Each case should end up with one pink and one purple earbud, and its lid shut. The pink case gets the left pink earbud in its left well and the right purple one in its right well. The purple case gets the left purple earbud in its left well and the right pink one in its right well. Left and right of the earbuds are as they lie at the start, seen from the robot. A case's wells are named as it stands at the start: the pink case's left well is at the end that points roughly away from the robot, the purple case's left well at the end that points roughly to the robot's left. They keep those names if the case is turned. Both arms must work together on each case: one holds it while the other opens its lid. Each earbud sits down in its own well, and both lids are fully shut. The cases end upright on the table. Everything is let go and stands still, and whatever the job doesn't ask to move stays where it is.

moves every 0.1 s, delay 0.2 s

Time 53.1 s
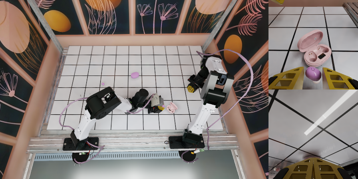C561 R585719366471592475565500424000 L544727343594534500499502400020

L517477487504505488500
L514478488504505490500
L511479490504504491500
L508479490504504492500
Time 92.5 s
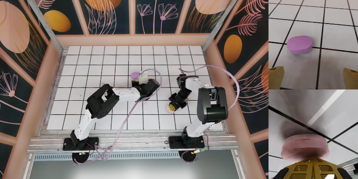C561 R555730339471592473563498422000 L507723392488551585599499515075

R498505504 L477516510502485506500
R499501504 L484512500502490507500
R499497505 L491507500504493506500
R500494505 L494506501505494505500
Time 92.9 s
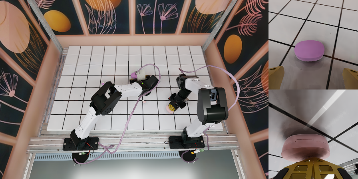C561 R554730340471592474563498422000 L502726397476553581596500528075

R500490506 L495506502505495505500
R503485510501500502540 L495505502504495505500
R507480512500500504540 L496501502504496504500
R509478512499500504540 L497497501503498502500
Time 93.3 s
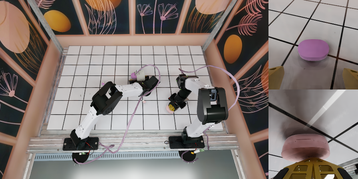C561 R554729340471592474563498422017 L501728397472551581595502531075

R509482503496499503540 L498496500
R508485495492498503531 L499497500
R507486492491498503511 L500498500
R508485494491499503500
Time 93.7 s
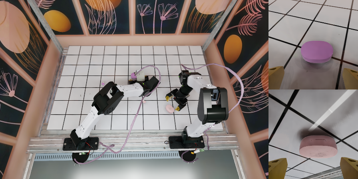C561 R556726346468593479563504422078 L500728398469548582594504534075

R508484494492499503500
R508484494491499503500
R508484493491498504500
R507486492492498503500
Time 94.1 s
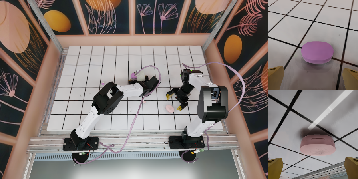C561 R557724347466592478563504422078 L500728398469548582594504534075

R505488490492499502500
R503489489492499502500
R503489490493499502500
R503490491493499502500
